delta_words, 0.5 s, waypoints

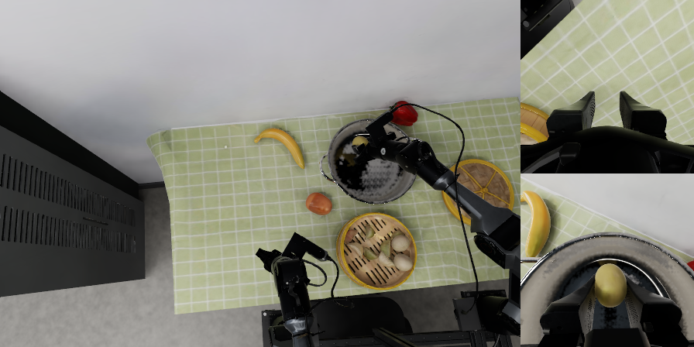R 314 988 358, -31 85 43, 81 0 58, 34. L 57 928 1, -1 100 9, -85 -6 52, 29. Camera 1058, 0 97 26, 100 0 0

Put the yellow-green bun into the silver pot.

R down 39 away 3 tipnear 3 tipright 2 close 1 L right 0 tipaway 0 open 1
